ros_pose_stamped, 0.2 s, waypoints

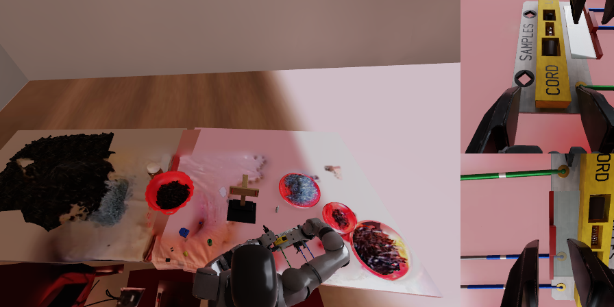R 234 -234 38, -11 23 -97, 92 38 -2, 24. L 242 -148 13, 33 -80 -51, -92 -39 2, 45. Camera -116 58 1077, 65 3 -76, 6 -100 1
right_pose: {position: {x: 0.2343, y: -0.2340, z: 0.0378}, orientation: {x: -0.552, y: -0.824, z: -0.064, w: 0.112}}
right_gripper: {position: 0.0235}
left_pose: {position: {x: 0.2416, y: -0.1482, z: 0.0133}, orientation: {x: 0.727, y: -0.474, z: 0.411, w: 0.279}}
left_gripper: {position: 0.0454}

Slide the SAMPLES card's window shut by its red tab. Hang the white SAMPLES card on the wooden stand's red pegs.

right_pose: {position: {x: 0.2343, y: -0.2340, z: 0.0378}, orientation: {x: -0.547, y: -0.827, z: -0.065, w: 0.112}}
right_gripper: {position: 0.0233}
left_pose: {position: {x: 0.2401, y: -0.1496, z: 0.0144}, orientation: {x: 0.726, y: -0.474, z: 0.415, w: 0.277}}
left_gripper: {position: 0.0464}
